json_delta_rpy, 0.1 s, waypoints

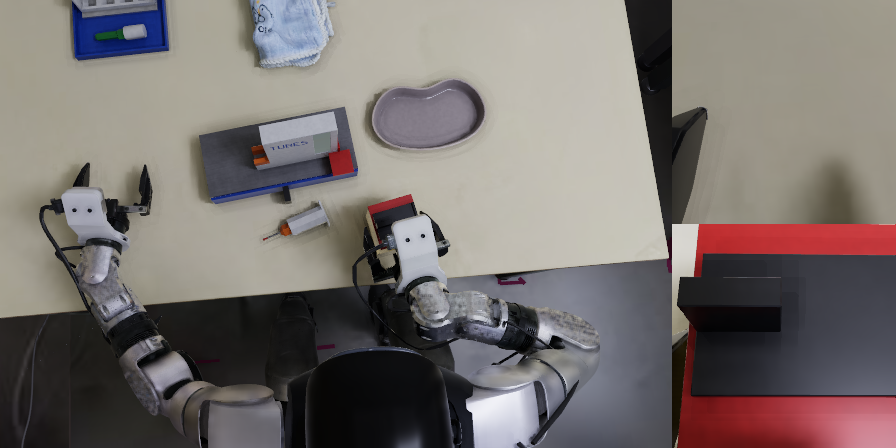R 236 -65 49, 80 17 -57, 21 -98 1, 81. L 353 349 41, 96 -6 -29, -8 -99 -7, 81. Camera 114 31 921, 15 -1 -99, -7 -100 0

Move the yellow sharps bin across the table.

{"right": {"position": {"x": -1.1, "y": 0.8, "z": -0.2}, "rotation": {"roll": 0.4, "pitch": -0.2, "yaw": -0.2}}}
